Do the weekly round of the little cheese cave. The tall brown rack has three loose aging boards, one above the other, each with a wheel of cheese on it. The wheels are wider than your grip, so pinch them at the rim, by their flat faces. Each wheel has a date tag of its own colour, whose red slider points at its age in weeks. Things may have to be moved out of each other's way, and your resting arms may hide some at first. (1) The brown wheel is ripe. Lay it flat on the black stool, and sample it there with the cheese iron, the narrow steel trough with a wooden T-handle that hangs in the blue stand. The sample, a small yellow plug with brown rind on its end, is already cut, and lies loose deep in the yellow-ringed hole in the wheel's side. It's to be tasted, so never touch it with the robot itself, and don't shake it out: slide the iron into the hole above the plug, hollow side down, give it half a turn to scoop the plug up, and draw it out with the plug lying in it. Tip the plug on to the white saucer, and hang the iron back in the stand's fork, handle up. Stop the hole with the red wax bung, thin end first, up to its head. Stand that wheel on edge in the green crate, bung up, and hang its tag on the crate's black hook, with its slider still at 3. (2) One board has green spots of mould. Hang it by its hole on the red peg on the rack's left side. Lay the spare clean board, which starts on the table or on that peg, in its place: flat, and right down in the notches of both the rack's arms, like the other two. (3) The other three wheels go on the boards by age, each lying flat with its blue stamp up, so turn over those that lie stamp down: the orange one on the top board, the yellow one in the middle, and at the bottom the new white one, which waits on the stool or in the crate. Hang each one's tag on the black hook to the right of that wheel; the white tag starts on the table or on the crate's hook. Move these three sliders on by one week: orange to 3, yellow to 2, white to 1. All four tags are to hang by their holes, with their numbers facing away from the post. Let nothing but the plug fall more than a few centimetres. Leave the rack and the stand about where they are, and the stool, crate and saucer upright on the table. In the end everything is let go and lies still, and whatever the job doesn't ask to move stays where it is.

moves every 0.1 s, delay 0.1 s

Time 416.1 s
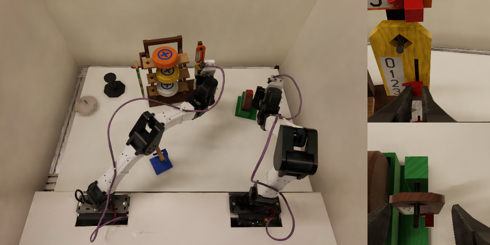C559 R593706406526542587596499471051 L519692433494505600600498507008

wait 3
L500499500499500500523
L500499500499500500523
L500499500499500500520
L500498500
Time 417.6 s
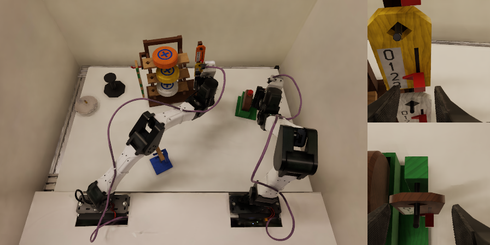C559 R593706406526542587596499471051 L519695433494508600600501506030

L499487498
L499487498
L499487498
L499486498
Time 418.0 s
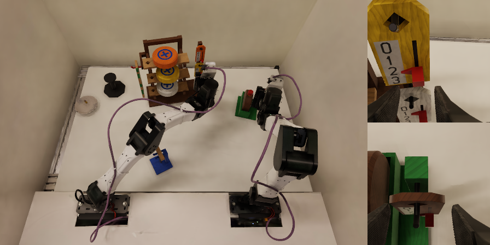C559 R593706406526542587596499471051 L519696433494508599600502506030

L499484499502500498500
L500482499503500497500
L500482500503500497500
L500487500
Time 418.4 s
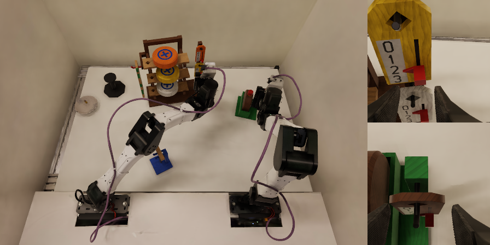C559 R593706406526542587596499471051 L519694432494508600600501506030

L500496500
L500504500
L500507500
L500507500
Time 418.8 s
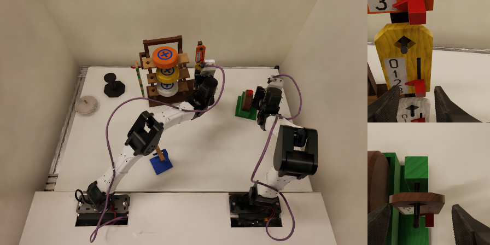C559 R593706406526542587596499471051 L519690432494505600600499506030

L500507500
L500507500
L500507500
L500506500
L500506500
L500505500
L500505500
L500505500
L500505500
L500505500
L500504500
L500504500
L500504500
R499498495 L501504495498500502500
R497496490501499500500 L501503489497501503500
R496493484 L502503482496502504500
R495486481503499499500 L502496477496503504500
R495477480506499499500 L502477472499504502500
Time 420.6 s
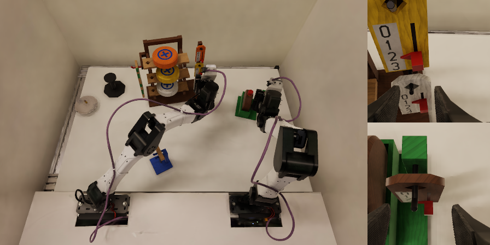C559 R593708403526543586596499472051 L519699429495511599600505504030

R494477477506499499500 L502460471501504498500
R496483483505499499500 L501454480503503496500
R495483485505499499500 L501457486504502495500
R495484487505499499500 L500468490503501496500
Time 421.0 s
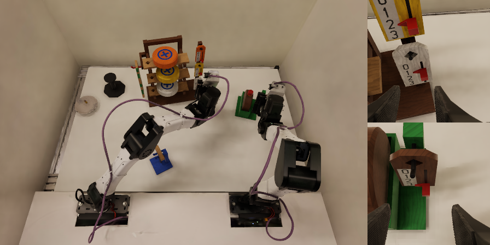C559 R592703397526539588596500472051 L521696420500513599600509499030

R494484486505498499500 L498479490
R494482488506498499500 L498480492501501498500
R495485492505498499500 L498476494502501497500
R495488494504498499500 L498473496503500496500
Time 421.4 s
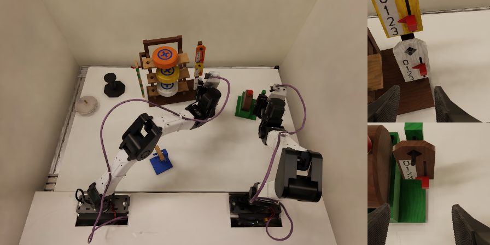C559 R591700393526536590596500472051 L521696418501514599599510498030

R495490494503499499500 L498471498503500496500
R495489493503499499500 L499474498503500496500
R494487493504499499500 L498476499503500496500
R495488492504499499500 L498476499503500496500
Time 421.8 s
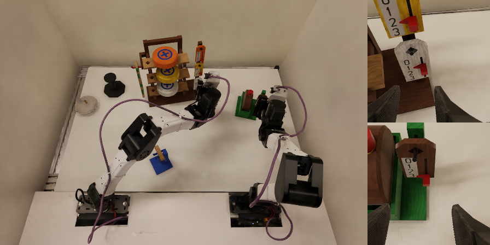C559 R590698391526534591596500472051 L521695417501514599600510498030

R496491494 L499478499502500497500
R497494496 L499483500502500497500
R497495498 L500493500
R497496499
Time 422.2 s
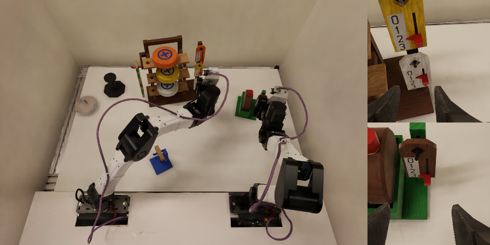C559 R590696390526532591596501473051 L520688417501511599600506498030

R497496499 L501505501
R497495499 L501505501
R498495499 L501505501
R499496499 L501504500
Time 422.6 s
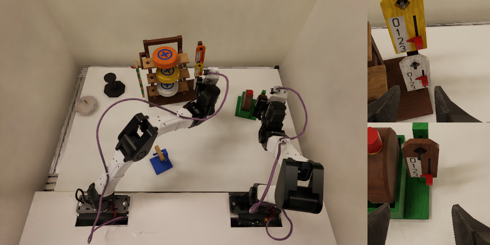C559 R589696390525531592596501473051 L520687417501511599600506498030

L501504500
L500504501
R502502499 L500504501
R502502499 L501504501
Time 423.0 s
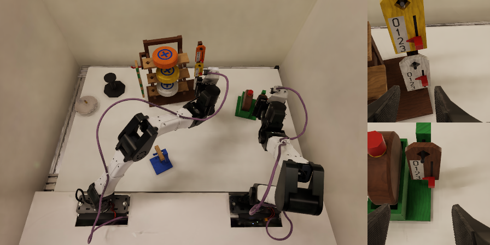C559 R589695390525530592596501473051 L520687417501511599600506498030

R502502499 L501504500
R501502499 L501504500
L500504501
L500504501
L501503501
L501504500
L501503500
L500503501
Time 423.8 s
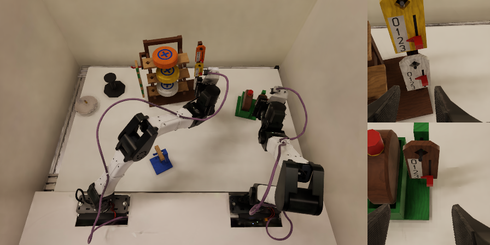C559 R589695389525530592596501473051 L520688417501511599600506498030

L500501501
hold
hold
hold
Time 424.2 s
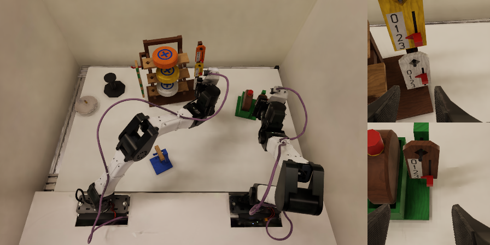C559 R589695389525530592596501473051 L520689417501512599600506498030

hold
hold
hold
hold
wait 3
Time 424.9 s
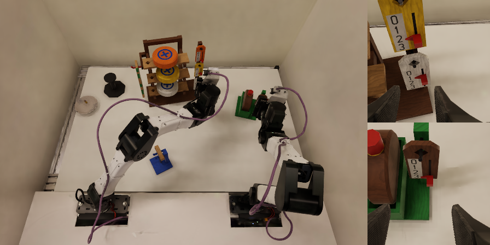C559 R589695389525530592596501473051 L520688417501511599600506498030

hold
hold
hold
hold
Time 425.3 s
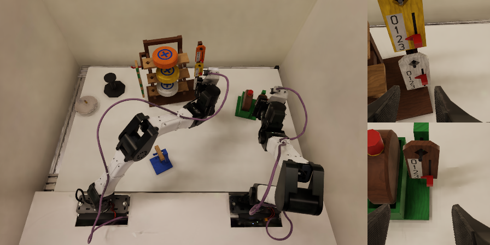C559 R589695389525530592596501473051 L520688417501511599600506498030

done
